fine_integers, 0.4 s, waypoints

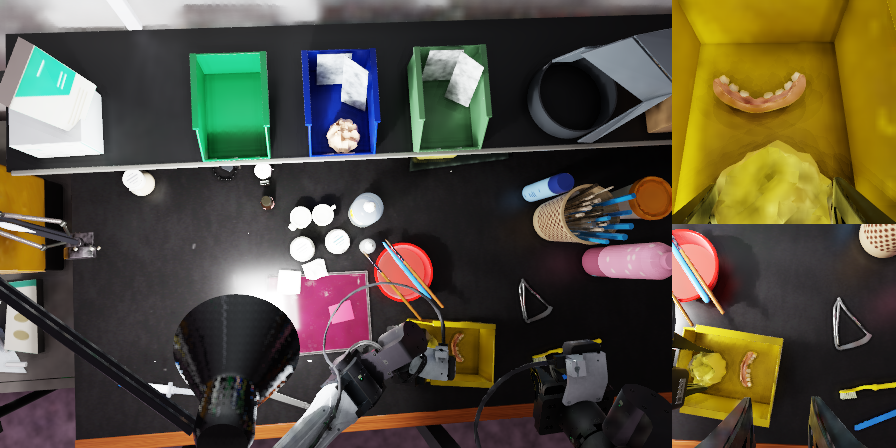R 272 -356 262, 49 3 -87, 6 -100 -1, 29. L 270 -229 35, -8 -72 -69, -100 10 2, 54. Camera 450 -3 1018, 8 -6 -99, -6 -100 6
27173,-35572,26160,-30205,-834,-7855,2926,27047,-22858,3537,16510,-18033,6832,5384

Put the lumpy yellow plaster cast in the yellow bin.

27173,-35572,26159,-30188,-845,-7869,3040,27233,-22838,3523,16474,-17965,6952,1332
